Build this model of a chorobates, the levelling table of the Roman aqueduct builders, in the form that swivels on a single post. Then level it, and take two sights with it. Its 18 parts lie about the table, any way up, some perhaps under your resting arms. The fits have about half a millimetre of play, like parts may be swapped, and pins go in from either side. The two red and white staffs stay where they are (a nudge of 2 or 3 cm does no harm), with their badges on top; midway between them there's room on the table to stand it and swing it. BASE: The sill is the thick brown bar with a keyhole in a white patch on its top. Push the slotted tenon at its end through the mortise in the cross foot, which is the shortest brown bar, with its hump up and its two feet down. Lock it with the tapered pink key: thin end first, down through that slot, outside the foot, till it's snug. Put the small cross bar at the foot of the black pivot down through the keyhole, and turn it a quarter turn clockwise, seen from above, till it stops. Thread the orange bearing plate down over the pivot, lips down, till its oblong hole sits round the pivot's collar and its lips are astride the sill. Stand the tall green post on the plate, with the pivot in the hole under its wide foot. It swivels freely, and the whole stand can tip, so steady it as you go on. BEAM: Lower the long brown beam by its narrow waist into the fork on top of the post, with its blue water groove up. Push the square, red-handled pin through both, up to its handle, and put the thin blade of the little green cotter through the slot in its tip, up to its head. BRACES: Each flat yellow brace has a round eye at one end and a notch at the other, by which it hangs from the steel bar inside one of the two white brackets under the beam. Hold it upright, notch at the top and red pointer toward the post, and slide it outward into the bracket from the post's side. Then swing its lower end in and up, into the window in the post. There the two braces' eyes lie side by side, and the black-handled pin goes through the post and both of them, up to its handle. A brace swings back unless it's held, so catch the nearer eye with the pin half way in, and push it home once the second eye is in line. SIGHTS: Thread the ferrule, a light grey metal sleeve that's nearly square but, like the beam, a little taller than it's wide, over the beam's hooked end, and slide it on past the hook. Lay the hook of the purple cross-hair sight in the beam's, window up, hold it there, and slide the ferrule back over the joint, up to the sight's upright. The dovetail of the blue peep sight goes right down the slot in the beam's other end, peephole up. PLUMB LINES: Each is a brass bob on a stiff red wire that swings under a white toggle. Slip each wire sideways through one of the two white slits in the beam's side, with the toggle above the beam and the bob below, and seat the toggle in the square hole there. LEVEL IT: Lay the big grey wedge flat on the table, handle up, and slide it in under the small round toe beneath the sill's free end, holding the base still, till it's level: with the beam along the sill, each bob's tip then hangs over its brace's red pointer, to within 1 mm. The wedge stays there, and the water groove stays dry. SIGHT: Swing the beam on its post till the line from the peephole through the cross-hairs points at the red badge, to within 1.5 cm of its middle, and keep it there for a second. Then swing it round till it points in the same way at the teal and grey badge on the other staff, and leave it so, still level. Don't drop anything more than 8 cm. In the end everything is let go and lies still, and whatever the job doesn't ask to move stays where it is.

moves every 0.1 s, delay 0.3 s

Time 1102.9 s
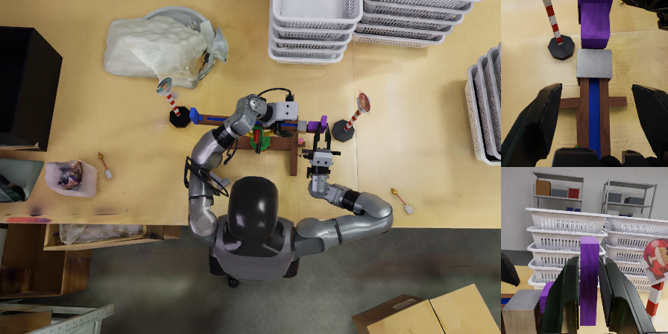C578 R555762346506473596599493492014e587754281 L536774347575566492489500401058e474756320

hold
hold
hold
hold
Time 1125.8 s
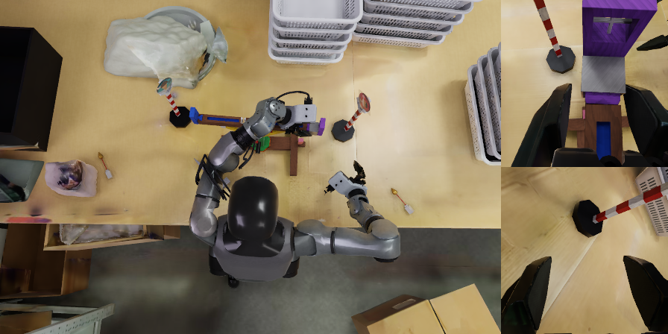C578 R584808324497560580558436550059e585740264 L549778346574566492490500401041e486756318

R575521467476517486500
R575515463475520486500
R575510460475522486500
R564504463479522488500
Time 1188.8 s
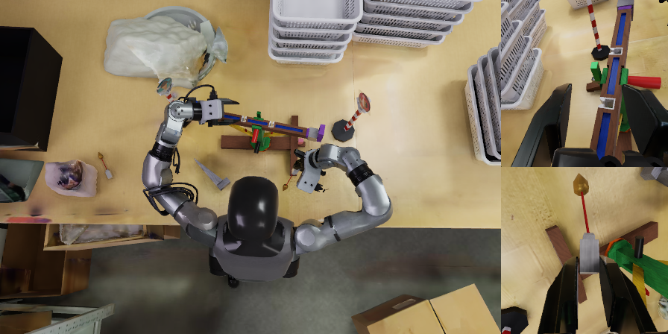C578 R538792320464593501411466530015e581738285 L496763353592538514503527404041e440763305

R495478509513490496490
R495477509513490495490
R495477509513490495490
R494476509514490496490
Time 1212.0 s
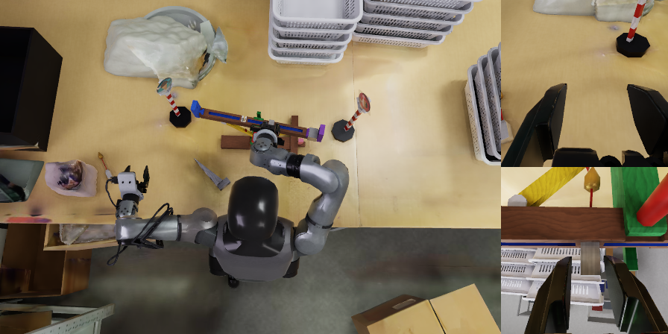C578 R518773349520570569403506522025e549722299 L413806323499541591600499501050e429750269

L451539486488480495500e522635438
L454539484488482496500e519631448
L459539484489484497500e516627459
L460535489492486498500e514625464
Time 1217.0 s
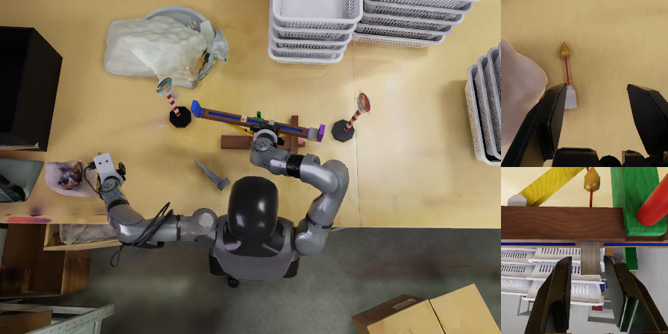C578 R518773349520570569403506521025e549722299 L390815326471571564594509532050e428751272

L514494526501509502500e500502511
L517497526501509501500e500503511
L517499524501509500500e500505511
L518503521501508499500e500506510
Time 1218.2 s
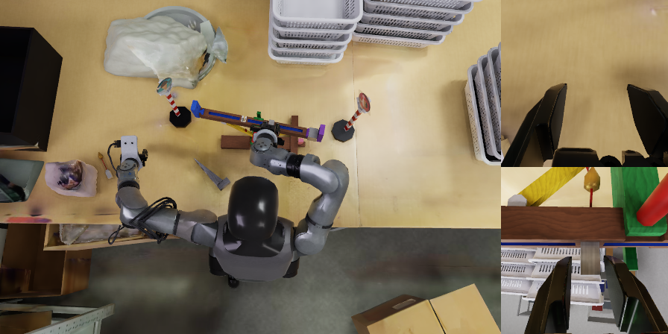C578 R518773349520570569403506521025e549722299 L407826341492577563600506506050e428757282

L503496508506498496500e498511492
L498496504506496496500e498510491
L494494502506495497500e498508490
L489492500506494498500e499507489
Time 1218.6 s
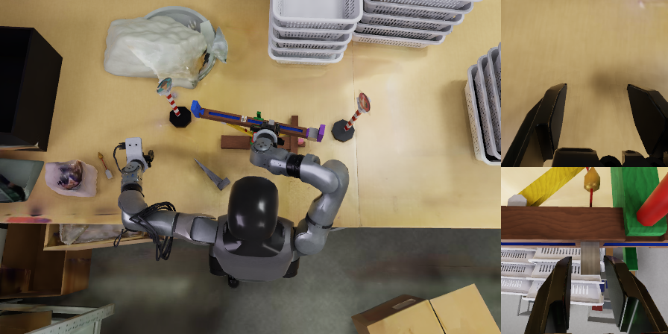C578 R518773349520570569403506521025e549722299 L411830341497576564600498508050e427763280

L486494495504493498500e499506488
L483490495505493499500e499504487
L480490492504492500500e499503486
L478489490504492501500e499501486
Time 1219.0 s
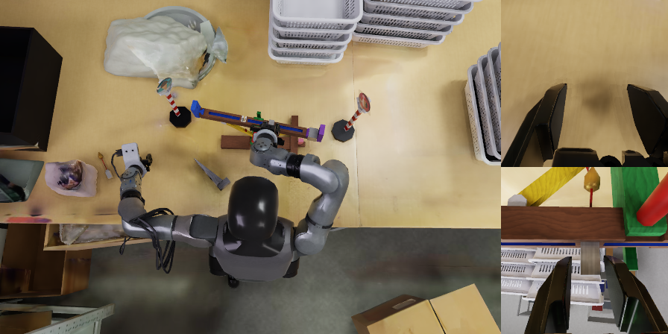C578 R518773349520570569403506521025e549722299 L409833337495575566598492516050e427767276

L477487489504492502500e499500486
L476486488504492503500e500499486
L476484489504492503500e500498487
L476484489503493504500e500497488
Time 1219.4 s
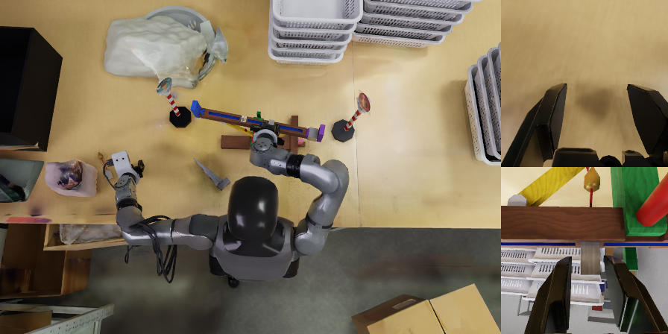C578 R518773349520570569403506521025e549722299 L401832331488575566596491528050e426769270

L478484489503494504500e500496489
L479484489503495504500e500496490
L481484491503495504500e500496491
L485485493502496504500e500496493
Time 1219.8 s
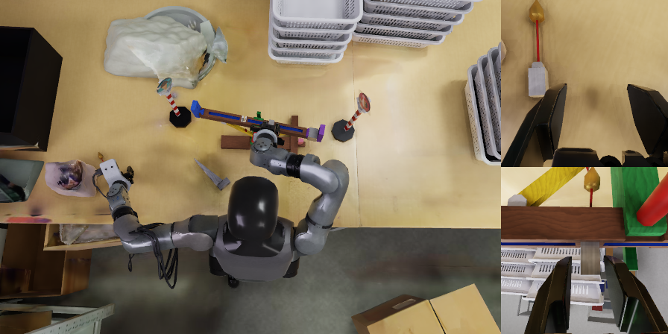C578 R518773349520570569403506521025e549722299 L393830324479573565592492539050e426768265

L488487495501497503500e500496494
L492489498501499503500e500497497
L496492501e500498498
L498495502e500498499
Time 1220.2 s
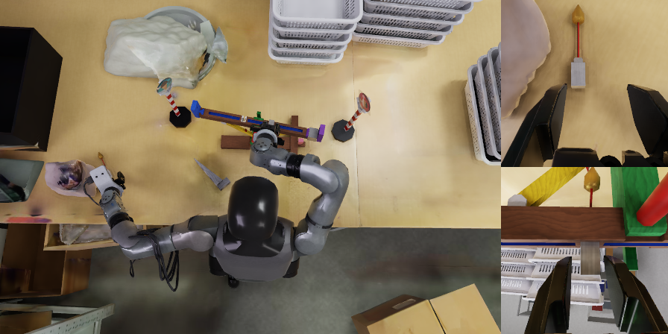C578 R518773349520570569403506521025e549722299 L386826318471571564589495546050e427767261

L500496504
L500497503
L500497503
L500497504
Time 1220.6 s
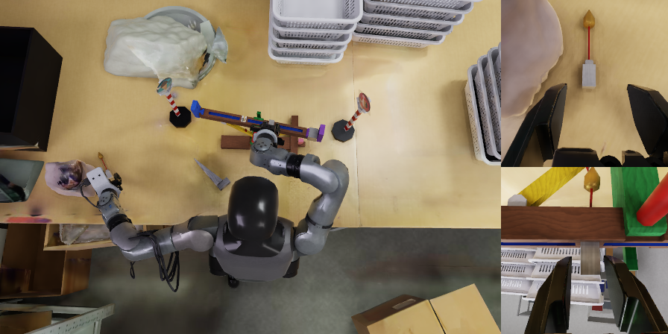C578 R518773349520570569403506521025e549722299 L385825317469571564588496547050e427767260

L500497503
L501497503
L501497504
L501497505
L501497505
L501497504
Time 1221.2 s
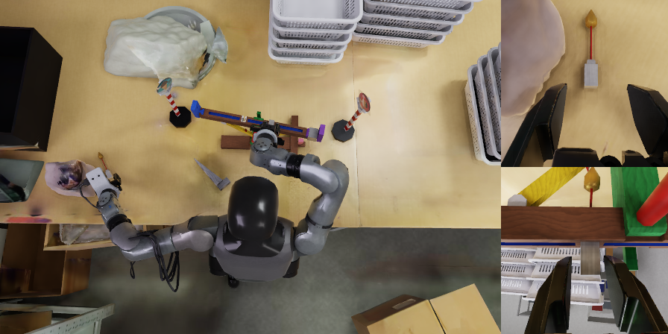C578 R518773349520570569403506521025e549722299 L384825317469571563588496548050e427767260

L501497503
L501497504
L501497504
L502497504
L501497504
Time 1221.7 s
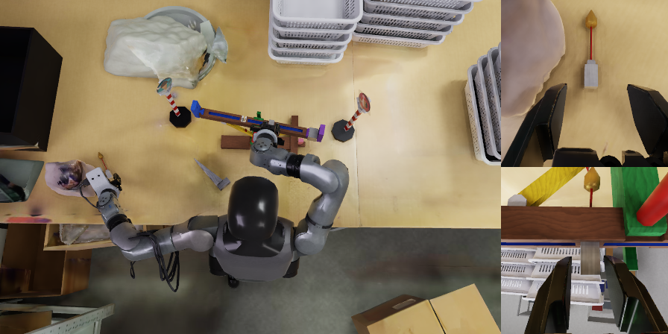C578 R518773349520570569403506521025e549722299 L384825317469571563588496548050e427767260

L501497504
L502496505
L502497505
L502497505
L502496505
L502497505
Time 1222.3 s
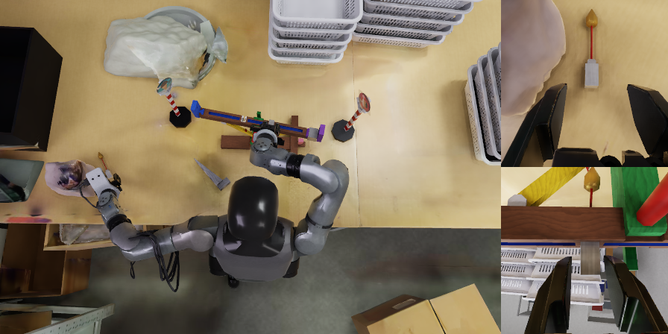C578 R518773349520570569403506521025e549722299 L384825316469571563588496548050e427767260

L502497505
L501497505
L502497505
L502497505
L502497504
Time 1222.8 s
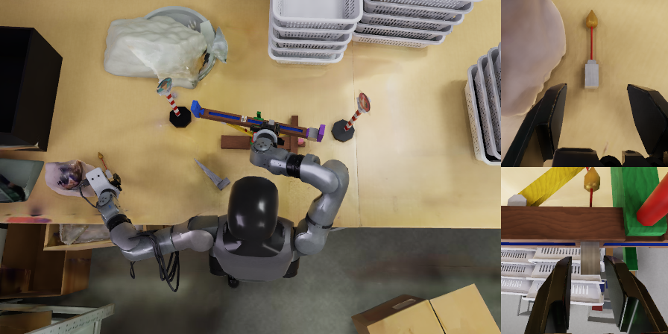C578 R518773349520570569403506521025e549722299 L384825317469571563588496548050e427767260

L502497504
L499504507501502501489
L497510509501502501489
L494517508500501502494
L492522503498501503500
L494521501498501502500
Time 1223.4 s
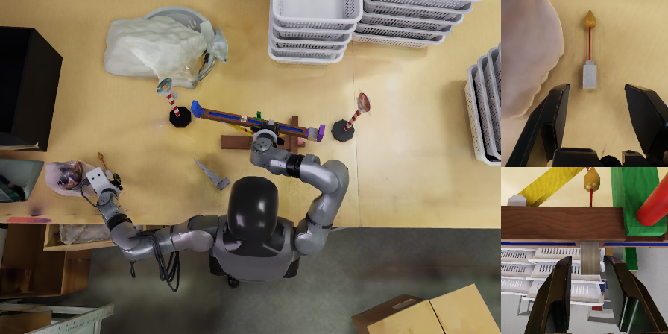C578 R518773349520570569403506521025e549722299 L384825318469570565588495547043e427768261

L494515501498502503500
L495510501498502503500
L496508502498502502500
L498504502499502502500
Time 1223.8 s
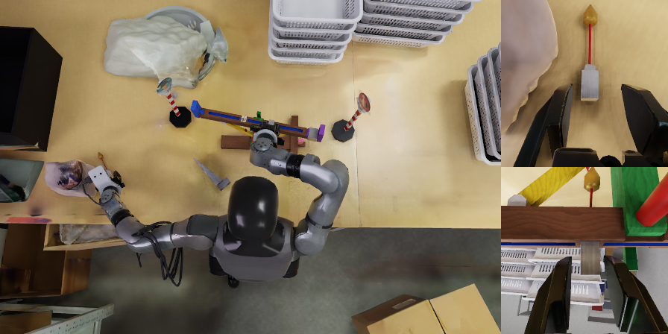C578 R518773349520570569403506521025e549722299 L383833321469569565587494548040e428775266

L498500501
L500498502
L500498502
L500498502
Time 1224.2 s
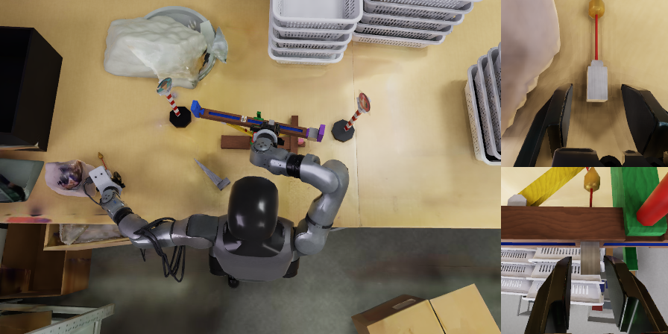C578 R518773349520570569403506521025e549722299 L381836321468569565588496548040e429778269

L500498501
L500498501
L501498502
L501498502
L501498503
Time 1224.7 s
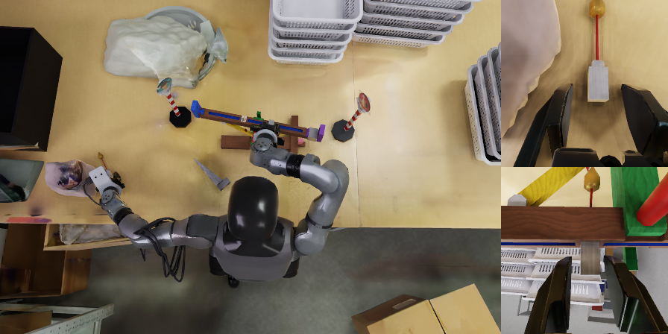C578 R518773349520570569403506521025e549722299 L381836321468569565588496548040e429779269

L501498502
L501498502
L501498503
L501498503
L501498503499502500461
L501499502499502501461
L501498502499502501476
L501498502499502501486
L501498503499502501486
L501498503499502501486
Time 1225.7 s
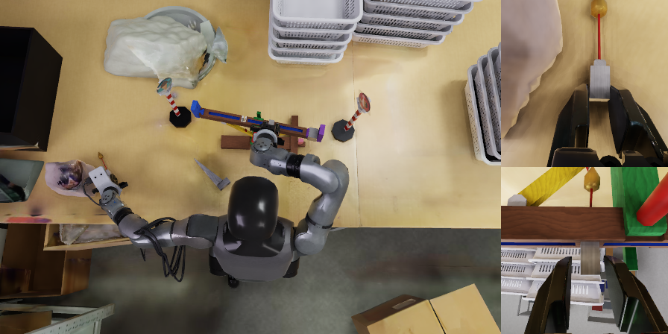C578 R518773349520570569403506521025e549722299 L381836321468569565588496548015e429779269

L501498502
L501498502
L501498503
L501498503
L501498502
L501498502
L501498503
L501498503
L501498502
L502498502
L502498503
L501498503
L501498503
L501498502
R497495497 L502494502
R495489493 L502489503
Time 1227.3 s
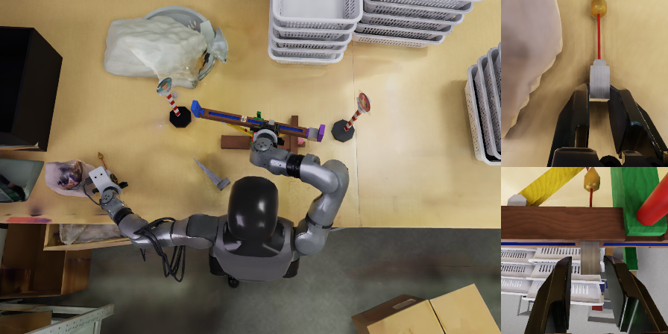C578 R518773349520570569403506521025e549721299 L381836321467569565588497548015e428778269

R493482486 L503480505500503501490
R493479480498500501500 L502472509502504502490
R495487487496501505500 L505475512502506503490
R497496497495502509500 L507480515503507504490
R499500507493503514500 L509486516503509505490
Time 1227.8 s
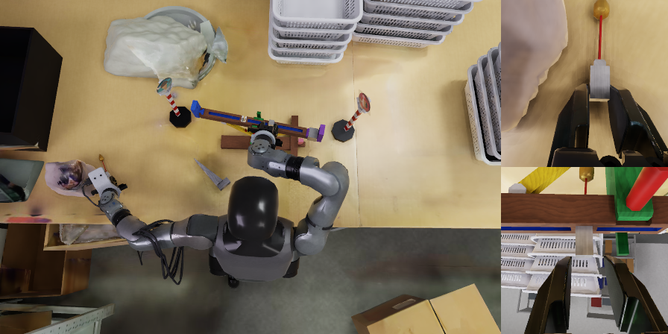C578 R516768347519569570402505521025e549720297 L381834318467571562588499547015e428776267

R498499511492503518500 L509487516502511507490
R498497514489504524500 L510488517501513509490
R497496515488504527500 L511490516501515511490
R498494515487504530500 L512491516501516511490
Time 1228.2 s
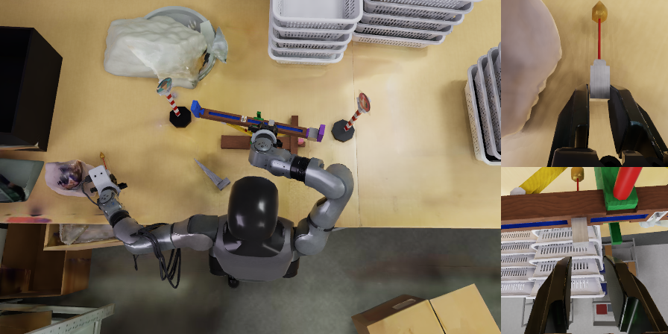C578 R516765346513574566403495524025e552720296 L383830320469570565591501542015e427772265

R498493513487504531500 L513493515501517511490
R498492511487504532500 L514494514500516510490
R497491509487504532500 L515493515500517510490
R497490508488503533500 L515494514500517510490
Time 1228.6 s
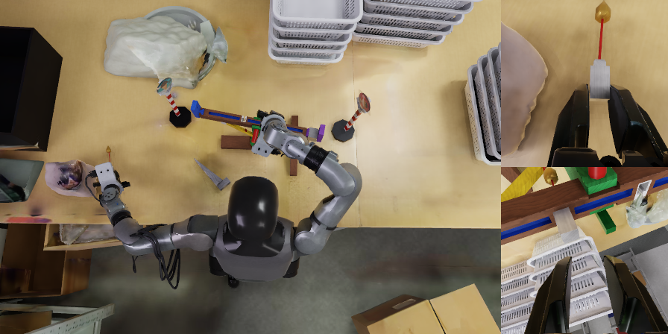C578 R516764352491584554411469533025e558724298 L386828323472567569595511529015e427771264

R497489507488503533500 L515493514500517510490
R498489505488504534500 L515493514501517510490
R497488503489504534500 L516492514501517509490
R498490502489503533500 L516492514501517509490
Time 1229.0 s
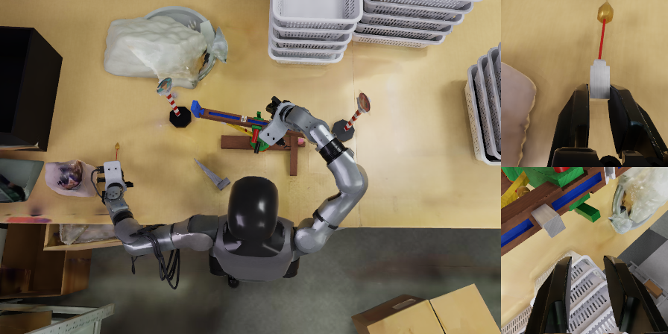C578 R517763356464583542430446547025e564730300 L390827325476565572597521513015e427771264

R496490501490502532500 L517493513500518509490
R496491500492502527500 L517492514501518509490
R496490499494502523500 L516492513501518509490
R496493498496501517500 L516491513501517508490
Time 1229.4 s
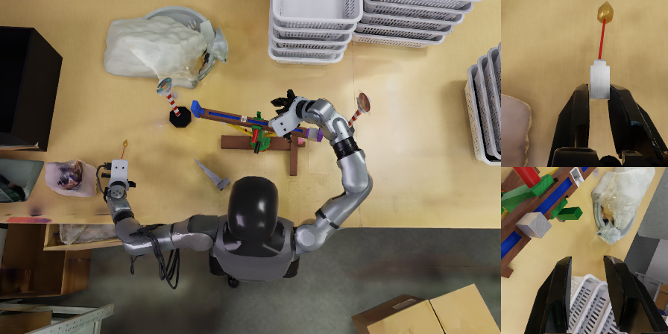C578 R519762358438571534458433561025e568736300 L394827328482563576595531497015e427770264

R496496498497500514500 L515491512501517509490
R496497497498500511500 L515492511501517508490
R496497497498500510500 L516492511501517508490
R496496497499499508500 L515491511501517509490
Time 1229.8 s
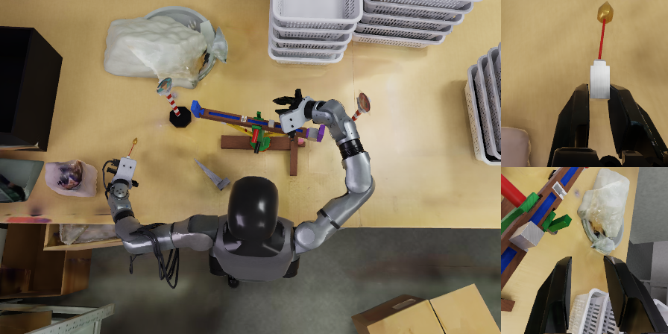C578 R519762359424557532476431568025e571740300 L399826331491562578590539479015e427770265

R495496497499499507500 L516491511501517509490
R495494497500499505500 L516491511502517508490
R496494498500499504500 L516491510502517508490
R496494498500499503500 L516491510502517508490
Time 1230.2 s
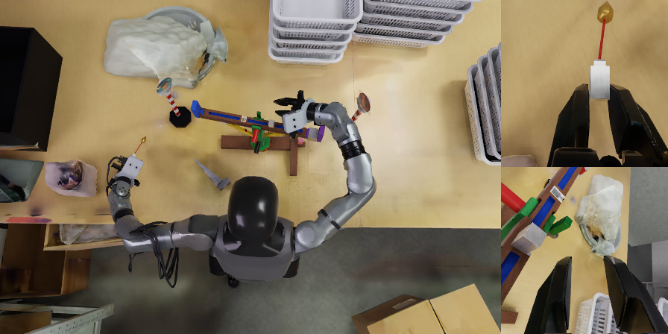C578 R520763359421552531483431571025e573742300 L403824333500561579581546465015e427770266

R496494498500499503500 L516491509501517508490
R496495498500499503500 L516490509502517508490
R496495498500499503500 L516490509502517508490
R496495498500499503500 L517490509502517508490
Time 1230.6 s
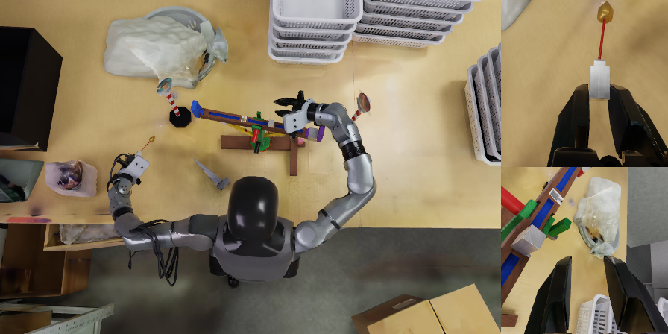C578 R520763358420551532484431571025e573743300 L408823336509561579569553451015e426770268

R496495498500499503500 L516490508502517508490
R496495498500498503500 L516490507502517508490
R497496498 L516489508503517508490
R498497499 L517489507503516508490
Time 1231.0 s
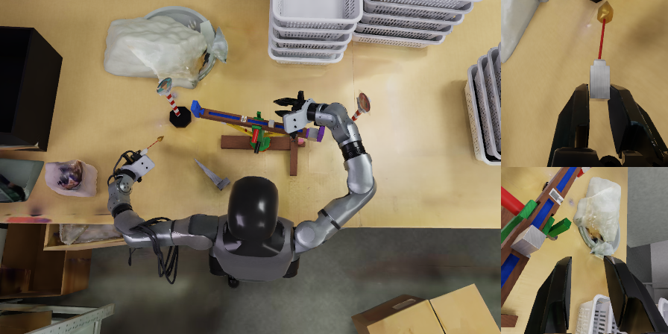C578 R519763358420550532485431571025e573743300 L413821338518560578555559441015e427771269

R498498499 L517489507503516508490
R498498499 L517489507503516508490
R497499499 L517487508503517507490
R497499499 L516488506502517508490
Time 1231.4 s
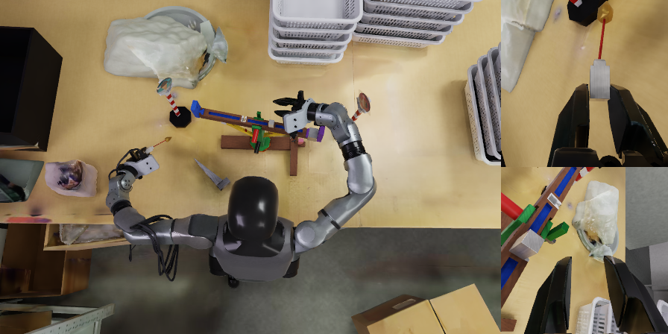C578 R519762358418549531485431571025e573743300 L418819340527560575539565434015e427771272

R497499499 L516488505503516508490
R497499499 L517489504503516508490
R498499499 L517488505504516508490
R498499499 L511490505503511506490
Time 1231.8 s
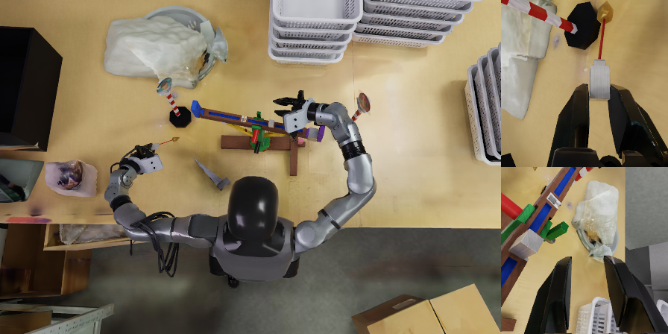C578 R519762358418549531485431571025e573743300 L423816342536560572522569431015e427771274

R498499499 L505494502501506504490
R498499499 L502495501500503502490
R498499499 L502493502
L502493503
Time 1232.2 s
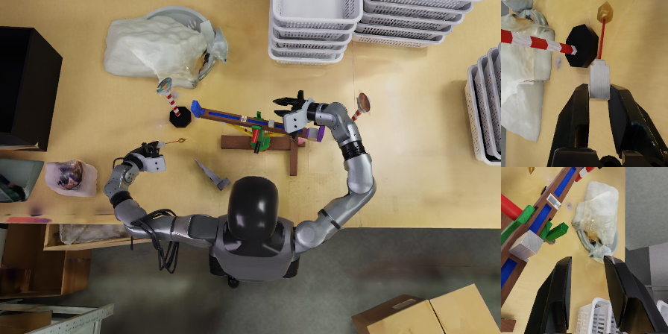C578 R519762358418549531485431570025e573743300 L428814343541561568507572431015e427771276

R498499499 L501492504
R498499499 L502493504
R498499499 L502493503
L502494503
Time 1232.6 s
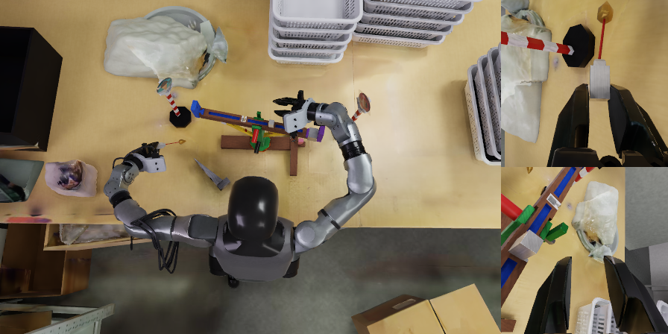C578 R519762358418549531485431570025e573743300 L428814342541562567506571430015e427770276

L501493504
L501492505503501501490
L502494503
L502494502
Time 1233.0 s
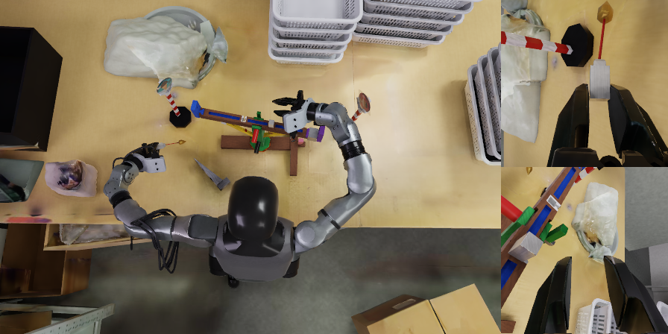C578 R519762358418548531485431570025e573743300 L428814342541562566506571430015e427771276

L502493504
L502492504
L502492504
L502493504
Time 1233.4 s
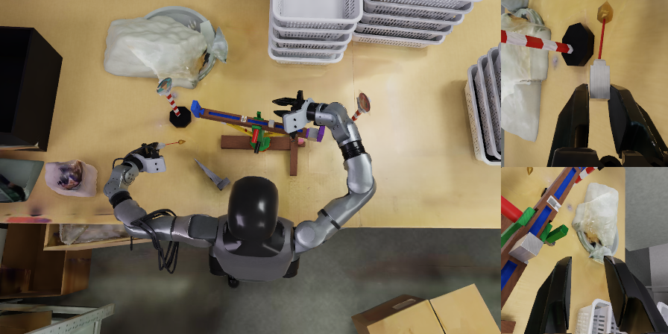C578 R519762358418548530485431571025e573743300 L427814342541562567506571430015e427770276

L503492505
L502492504
L508489505503507503490
L513486507504512505490
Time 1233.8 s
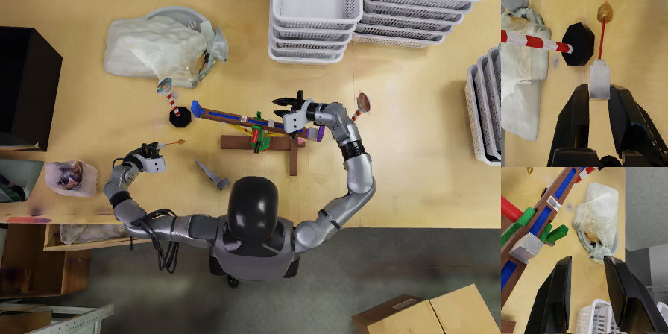C578 R519762358418548530485431571025e573743300 L427814342541562567506571430015e427770276

L518485507505516507490
L516487504504515508490
L517488502503515508490
L518486503504516508490
L519483504505516508490
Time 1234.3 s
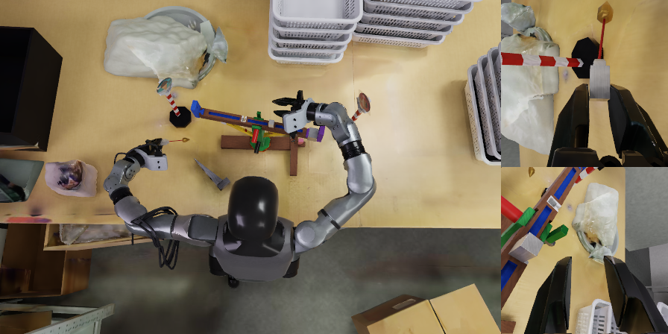C578 R519762358418548530485431571025e573743300 L432811345546561565495575434015e427770278

L519484503505516508490
L518485502504516508490
L520483503506516508490
L519484502505515508490
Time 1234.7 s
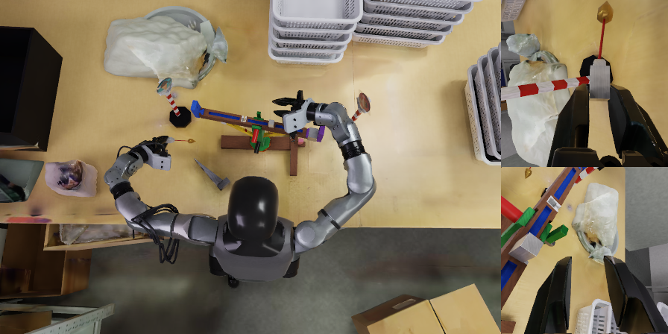C578 R519762358418548530485431570025e573743300 L437807346551562559478576439015e428770281

L518485501505515509490
L520479503507515509490
L519482501506515509490
L519481501506515509490
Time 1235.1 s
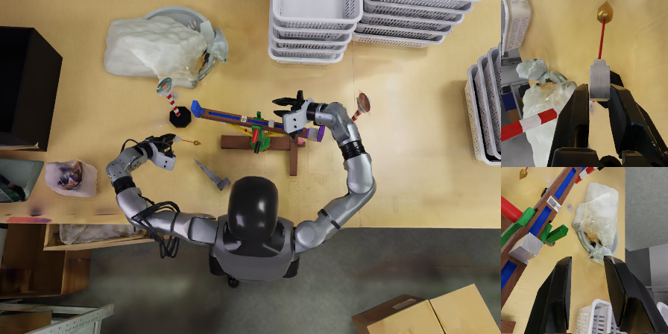C578 R519762358418548530485431570025e573743300 L443803347556564553463576447015e428769283

L520479502507515508490
L520482499506515509490
L520480499507514509490
L520480499507514510490
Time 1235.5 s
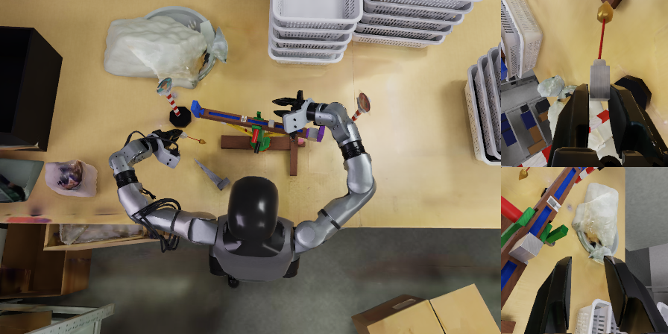C578 R519762358418548530485431570025e573743300 L449798348558566548448575460015e429767286

L520479499508513510490
L520477499508513510490
L519478498508513510490
L520475498509512509490
